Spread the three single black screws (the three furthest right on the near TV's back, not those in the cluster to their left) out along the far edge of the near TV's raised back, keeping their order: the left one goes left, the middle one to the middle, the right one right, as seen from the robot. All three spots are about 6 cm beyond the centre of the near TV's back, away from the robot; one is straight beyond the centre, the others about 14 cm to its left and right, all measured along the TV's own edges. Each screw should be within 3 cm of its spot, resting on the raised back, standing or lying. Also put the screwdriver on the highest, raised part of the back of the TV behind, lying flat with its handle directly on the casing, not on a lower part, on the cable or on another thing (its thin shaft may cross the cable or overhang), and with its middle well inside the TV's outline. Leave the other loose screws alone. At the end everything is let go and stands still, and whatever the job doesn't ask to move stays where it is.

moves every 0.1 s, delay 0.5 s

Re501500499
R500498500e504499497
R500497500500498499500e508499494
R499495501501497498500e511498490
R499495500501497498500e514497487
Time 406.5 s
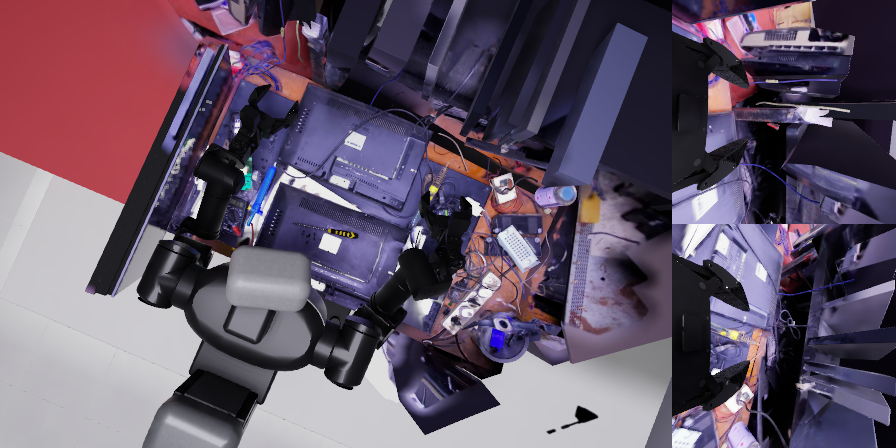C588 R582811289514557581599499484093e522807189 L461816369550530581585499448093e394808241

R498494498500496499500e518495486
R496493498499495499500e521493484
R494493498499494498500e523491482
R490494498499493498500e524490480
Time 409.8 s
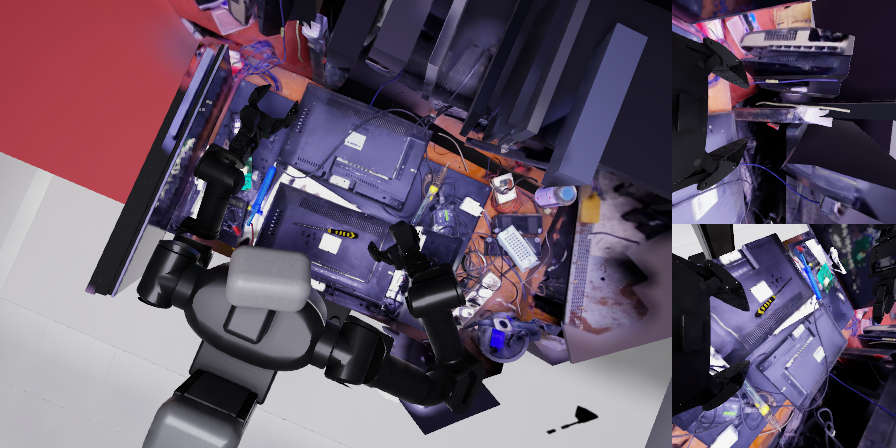C588 R535819257473587542588505547090e570766160 L461816369550530581585499448093e394808241

R477507505496484494500e505499547
R477508503495484493500e506487549
R480509502495484492500
R481508503496484492500
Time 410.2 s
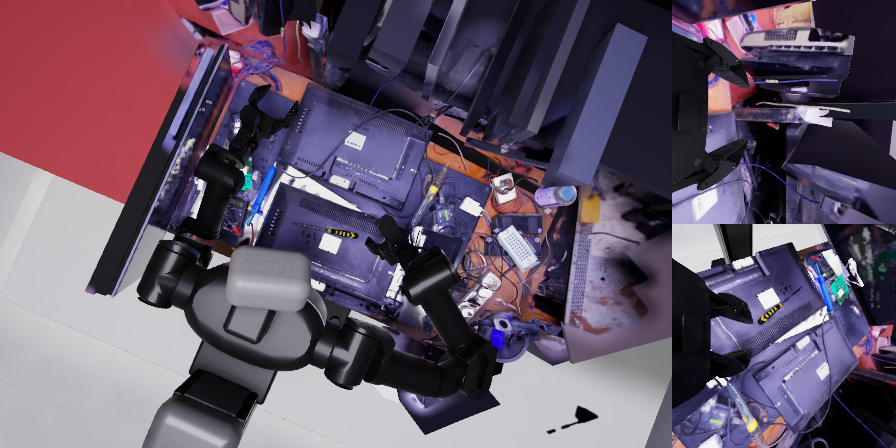C588 R529822256472591529580505560045e576759171 L461816369550530581585499448093e394808241

R481509502496484492500
R481509501496484491500
R481509501497484491500
R483508502498485491500
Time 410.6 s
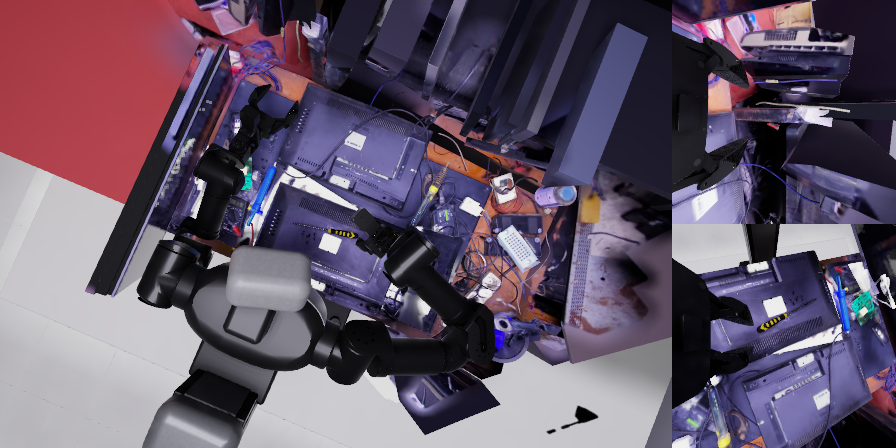C588 R520827257476596516565504576041e578758191 L461816369550530581585499448093e394808241

R490506502498490494500
R492505501499492495500
R492505502500493495500
R490504500499492496500
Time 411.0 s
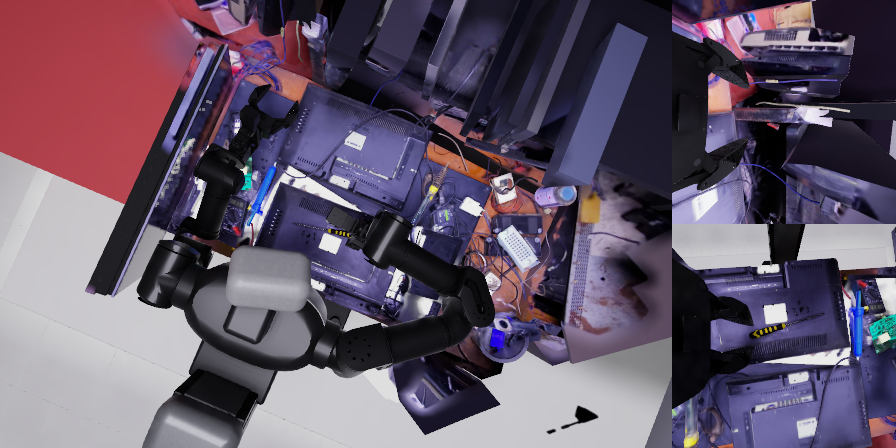C588 R512831257484599506546502589041e576752211 L461816369550530581585499448093e394808241

R494503501499494497500e490487519
R495502501499495497500e492485516
R497502501500496497500
R495503502500496497500
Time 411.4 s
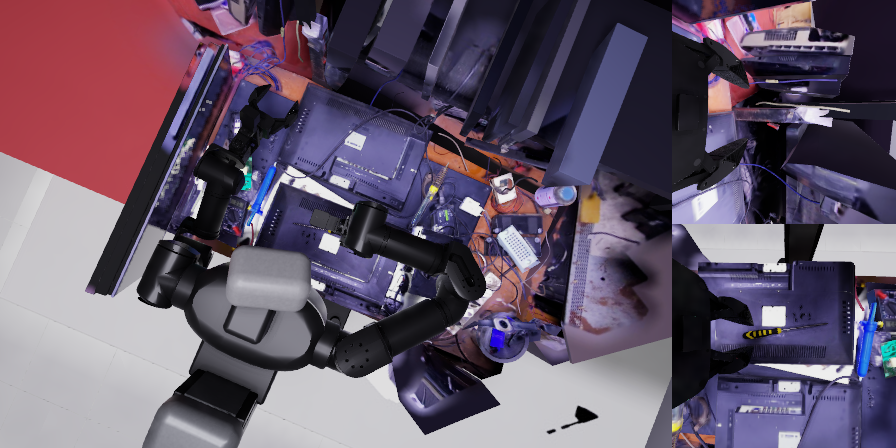C588 R507833257493600502533500594041e571748225 L461816369550530581585499448093e394808241

R495503500499496497500e490487515
R494503500500496498500e491481514
R501501502501498498500
hold
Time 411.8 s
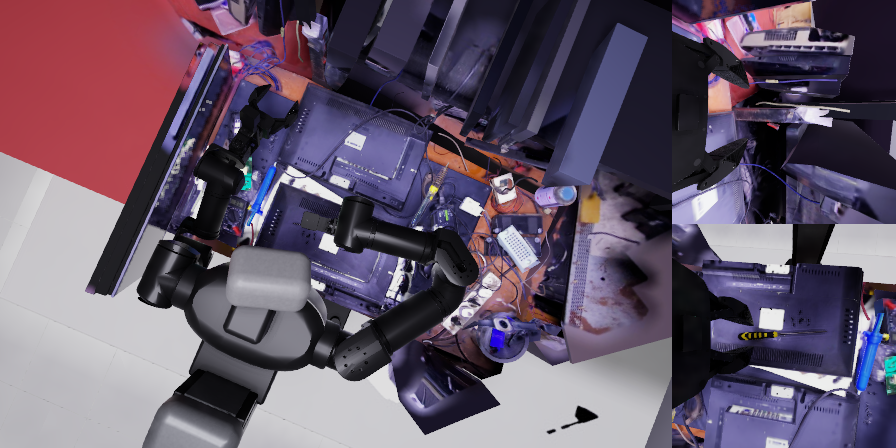C588 R504835257497600501525500597041e567743232 L461816369550530581585499448093e394808241

hold
hold
hold
hold
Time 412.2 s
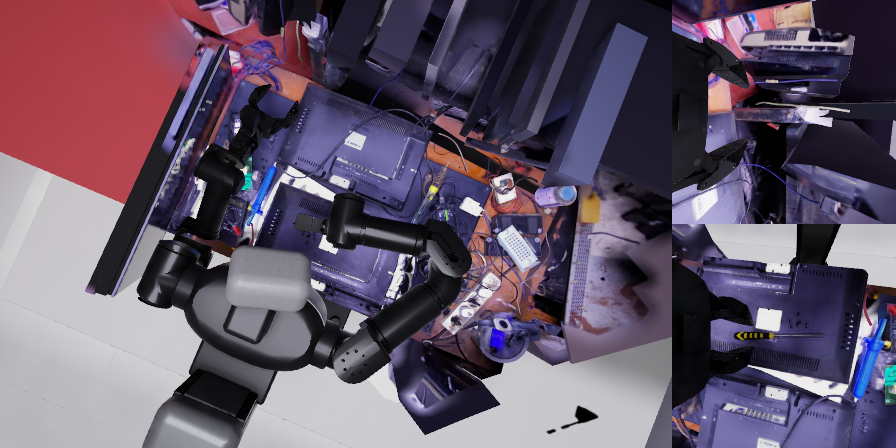C588 R502836257499600500520500598041e563740237 L461816369550530581585499448093e394808241

hold
R501506499
R503513499
R504517497e500495501
R505516496e499490502
R508512498
R505510500
R502508499
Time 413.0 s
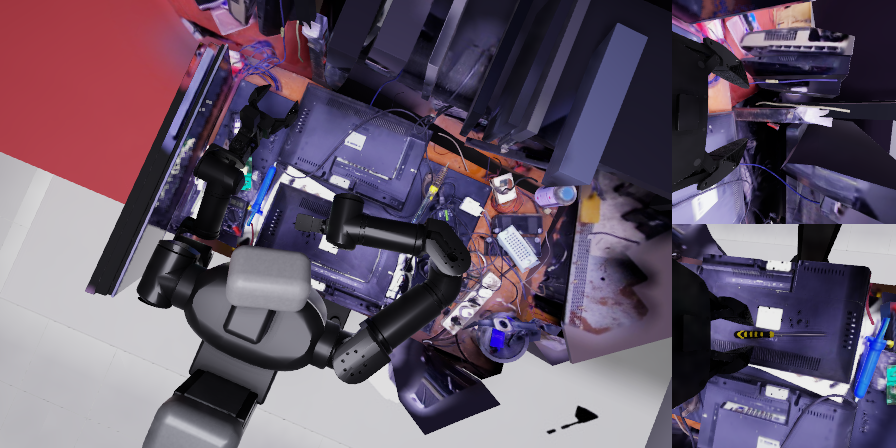C588 R502837258500600501520499598041e563739237 L461816369550530581585499448093e394808241

R502507498e497491504
R501507498e497489505
R505504500
R503504499
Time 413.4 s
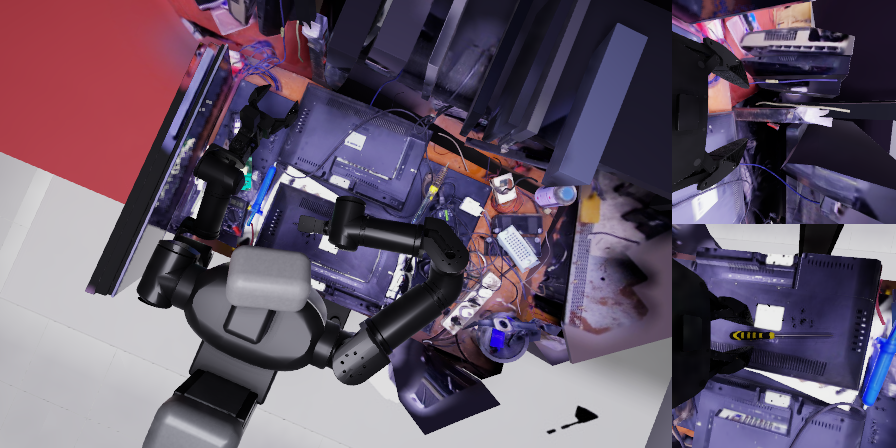C588 R504843257500600501520499598041e563738237 L461816369550530581585499448093e394808241

R501505500
R501504500
R500502499499500500460e498495503
R500501500499500500460e498494503
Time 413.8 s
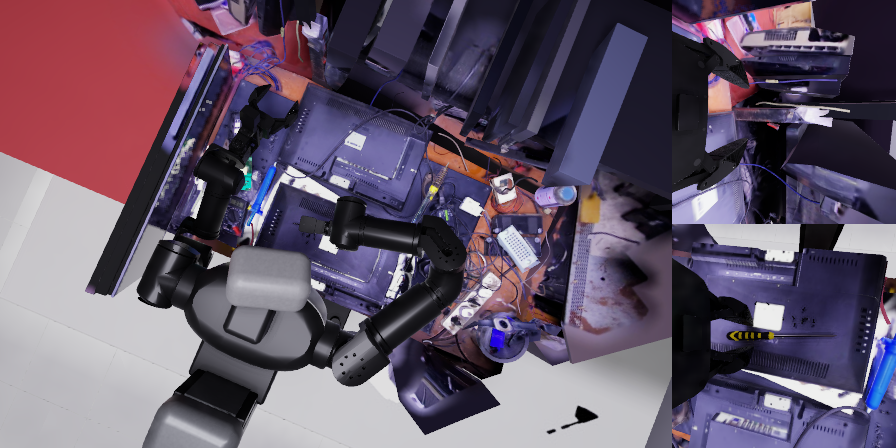C588 R504846257500600501520500598041e563736238 L461816369550530581585499448093e394808241

R502500500500500500470
R501500500500500500481
R500500500500500500481
R500500500500500500481
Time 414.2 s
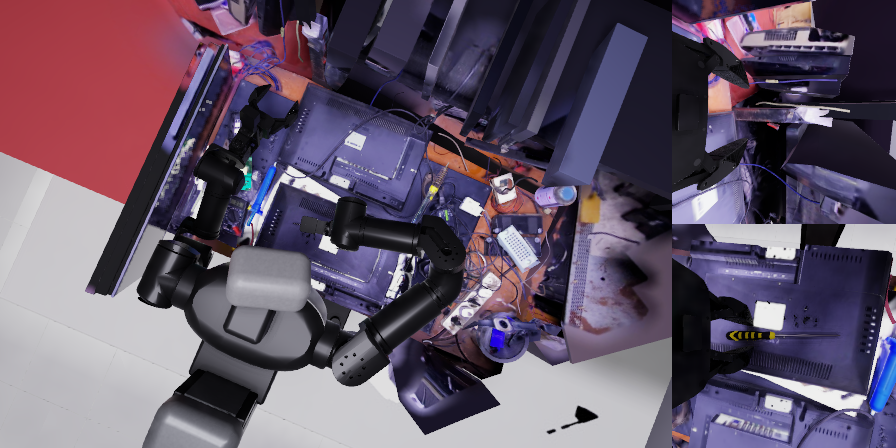C588 R505847257500600500520500598035e563736238 L461816369550530581585499448093e394808241

hold
hold
hold
hold
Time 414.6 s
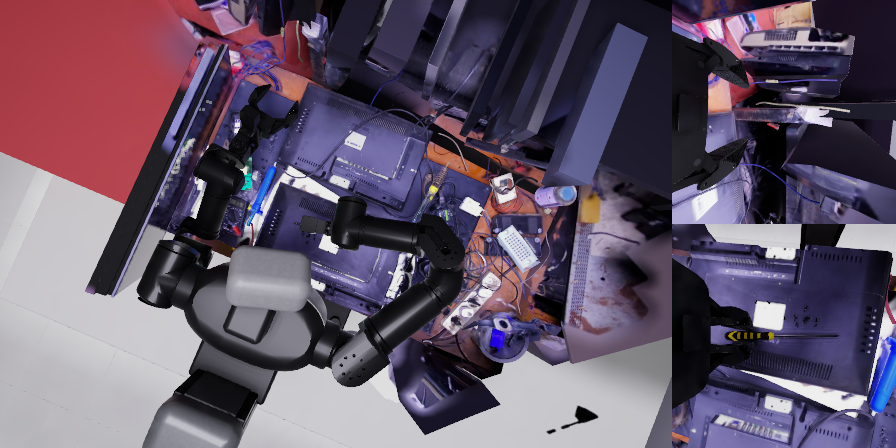C588 R505847257500600500520500598020e562734239 L461816369550530581585499448093e394808241

R500489500
R500477500
R499471502
R500471503
R500482502
R500493502e499491500
Re499495501
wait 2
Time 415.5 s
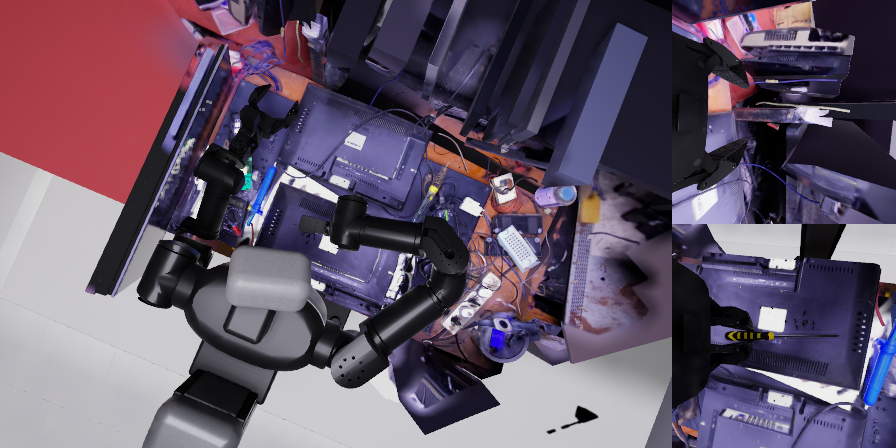C588 R505839256500600499520501598020e563730238 L461816369550530581585499448093e394808241

hold
R505501510500502500490
R509502521500503500490
R513502531501505500490
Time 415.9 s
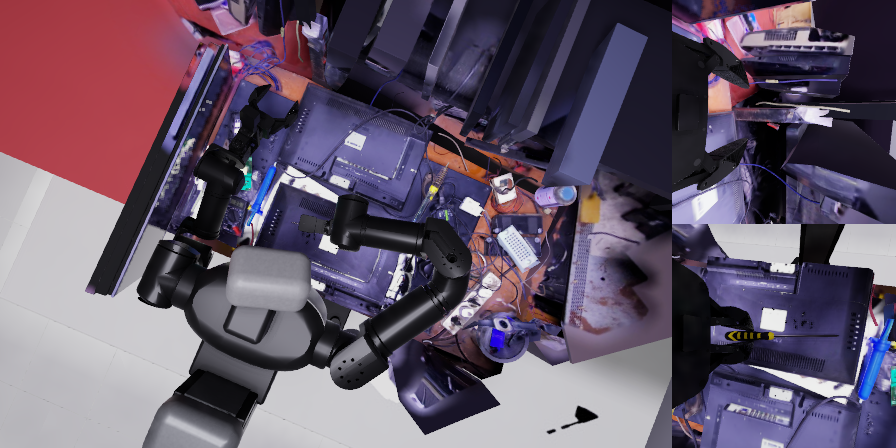C588 R505836257500600500520500598020e563727237 L461816369550530581585499448093e394808241

R515502533500505500490
R516502534500505499490
R516502535501506499490
R515502535501506500490
R516502534500505500490
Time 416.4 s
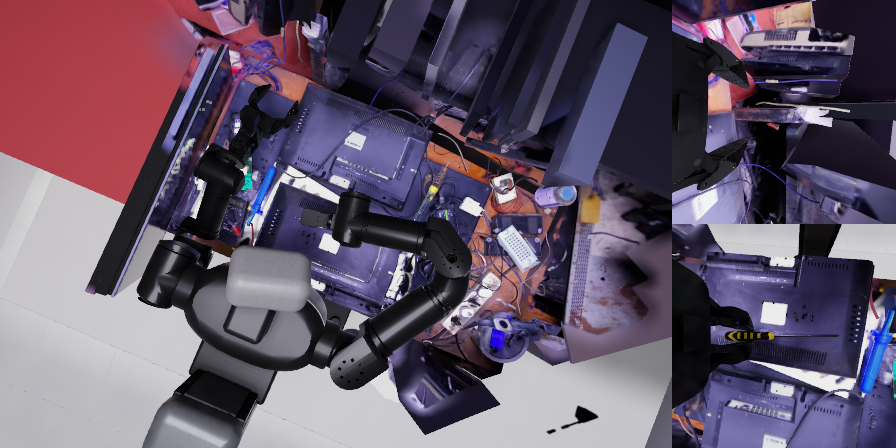C588 R507836262500600500523500597020e563726238 L461816369550530581585499448093e394808241

R516502534500505499490
R517503535500505499490
R516503535501505500490e494507506
R517503534501506499490e494509507
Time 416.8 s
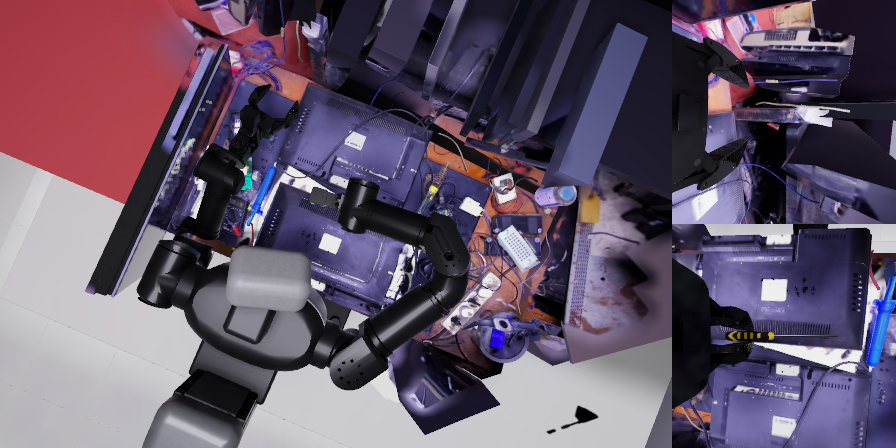C588 R512837275500600500530500595020e562725239 L461816369550530581585499448093e394808241

R514503533500506500490
R513502534500505500490
R516503534500505500490
R516503533500505500490
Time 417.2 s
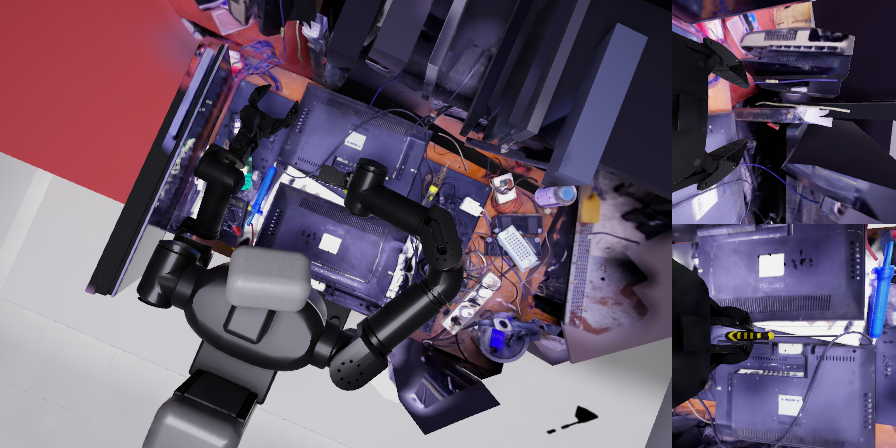C588 R519838289500600500536500593020e559725242 L461816369550530581585499448093e394808241

R517503533500506499490
R516505533500505499490
R515508533500505500490e483521511
R516509531500505500490e483523510
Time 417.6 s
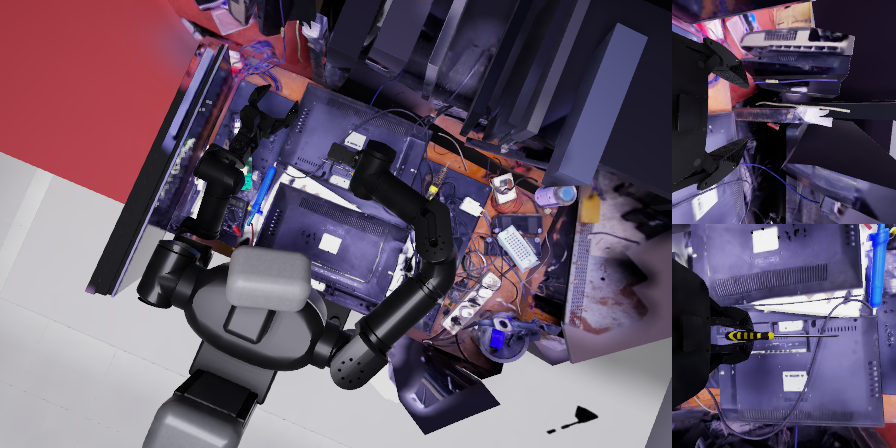C588 R524839303500600500543500590020e555728245 L461816369550530581585499448093e394808241

R507506518500504500490
R504511511
R503516509500501500490
R505518507
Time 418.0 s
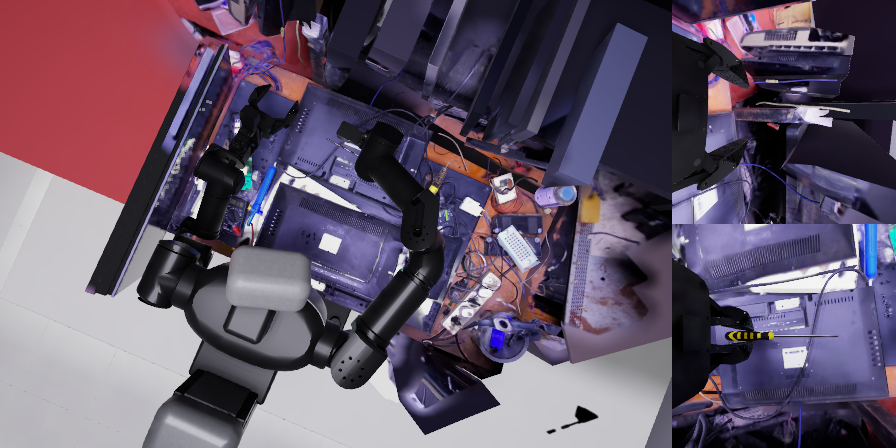C588 R530840316500600500549500587020e548731250 L461816369550530581585499448093e394808241

R505515505500502500490
R504511505e495515500
R503509504
R499508503
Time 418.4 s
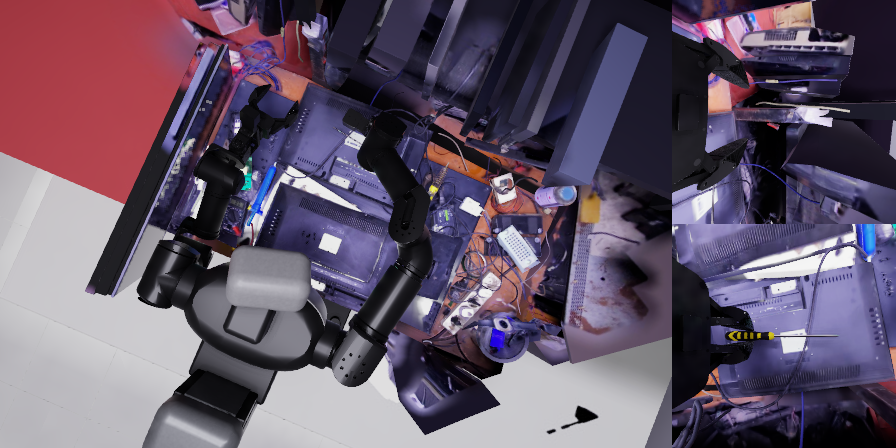C588 R533844324500600500552500585020e542738253 L461816369550530581585499448093e394808241

R500506502
R501505501
R501506500
R501506500
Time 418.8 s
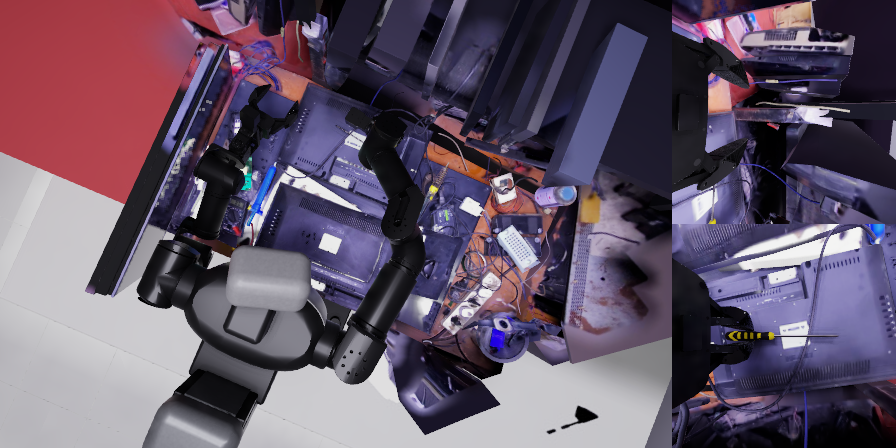C588 R535849326501600500554500584020e539743254 L461816369550530581585499448093e394808241

R501505500
R501503500
Re501506498
Re502505498
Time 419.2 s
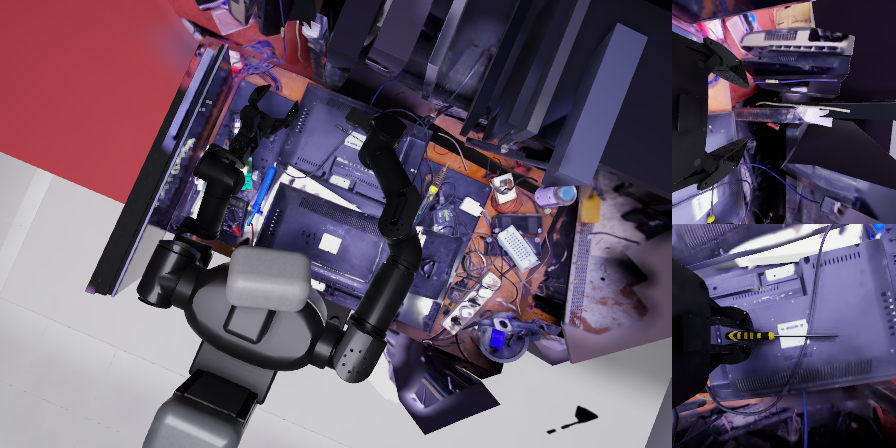C588 R535852327500600500554500584020e537746255 L461816369550530581585499448093e394808241

hold
hold
hold
hold
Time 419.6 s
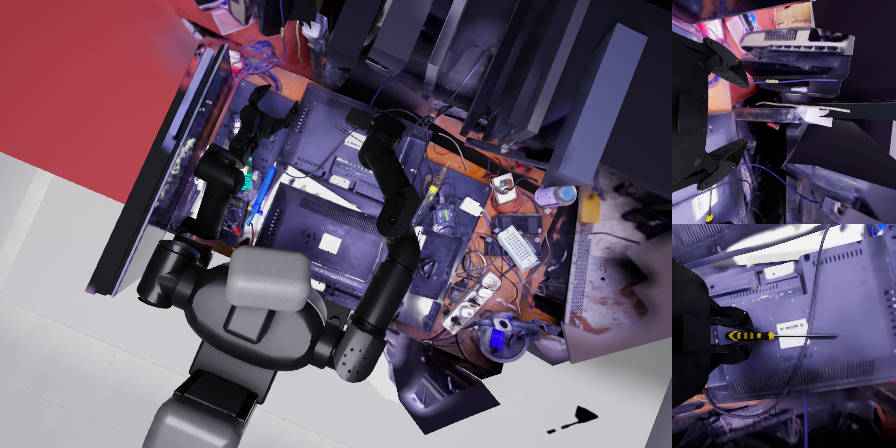C588 R535853327500600500554500584020e537747255 L461816369550530581585499448093e394808241

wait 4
R500500500500500500515
R500500500500500500515
R500500500500500500513
R500500500500500500505
hold
hold
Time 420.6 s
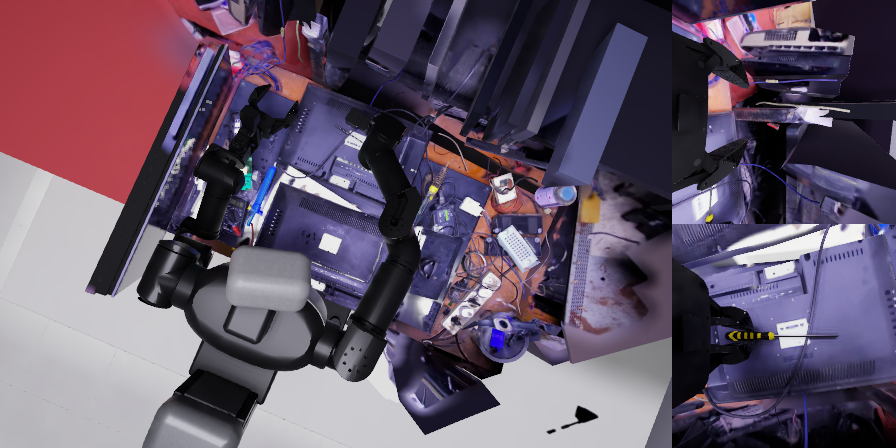C588 R535853327500600500554500584020e537749254 L461816369550530581585499448093e394808241

hold
hold
R500488500
R500476500
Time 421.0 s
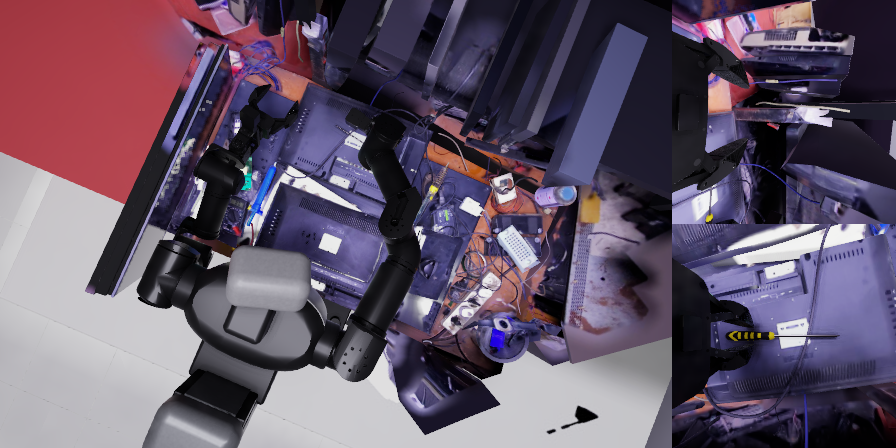C588 R535853327500600500554500584033e538748254 L461816369550530581585499448093e394808241

R492464490501506500500
R483459478501511500500
R476472474501511501479
R476487474501511501479
R476497471500512502485e512518490
R475499471500512502495e509526490
R474500470500512503500
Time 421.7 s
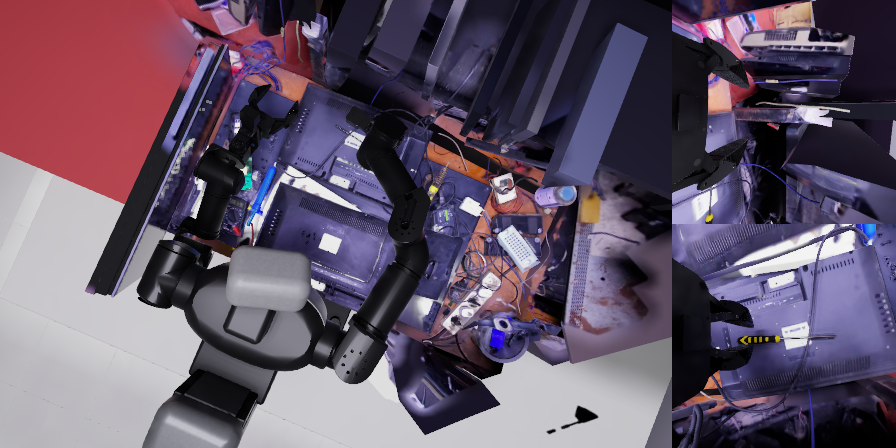C588 R534844323501600499560500580033e543743253 L461816369550530581585499448093e394808241

R474501471500512503500
R478500472500513502500
R480500470500515500500
R480500466499516500500
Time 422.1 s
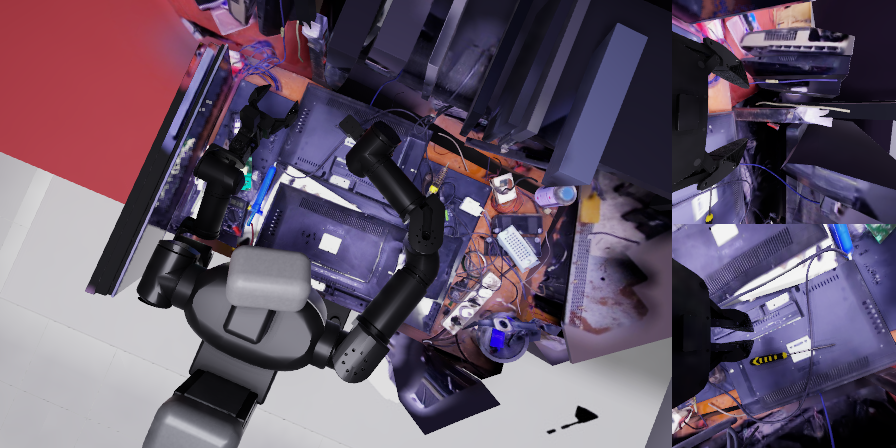C588 R527839311502600500573498568014e549743249 L461816369550530581585499448093e394808241

R477500462499517501500e522494483
R480501458498517499500e525491481
R486502458498515498500
R485503462498512499500
